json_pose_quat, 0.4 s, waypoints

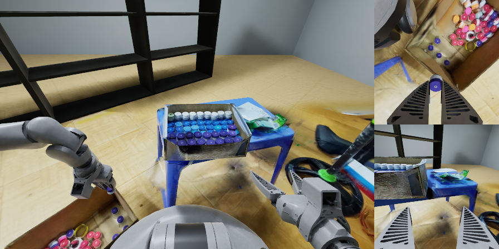R 334 -275 535, 93 -4 -37, -2 -100 4, 118. L 415 352 321, 17 -1 -98, 5 100 0, 27. Base. Camera 42 22 970, 79 -3 -61, -2 -100 2
{"right": {"position": [0.334, -0.275, 0.535], "rotation": [0.023, 0.829, 0.001, 0.559], "gripper": 0.118}, "left": {"position": [0.415, 0.352, 0.321], "rotation": [0.087, 0.024, 0.996, -0.003], "gripper": 0.027}, "base": [0.000, 0.000, 0.000]}

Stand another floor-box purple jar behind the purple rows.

{"left": {"position": [0.466, 0.284, 0.455], "rotation": [0.076, 0.007, 0.997, -0.003], "gripper": 0.000}}
